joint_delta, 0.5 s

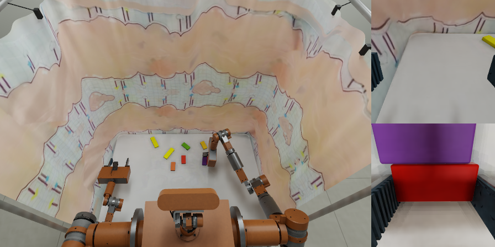R joints 141 -89 -118 -61 23 107 -59, 505 -170 15, 0 0 -100, 99 -12 0, 57. L joints -65 -88 103 -129 21 37 -18, 462 388 113, 93 -1 -38, -1 -100 1, 88. Camera -118 19 1336, 57 -2 -82, -2 -100 1

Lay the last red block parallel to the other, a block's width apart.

R547446488539494522504460 L502501499502499498500500
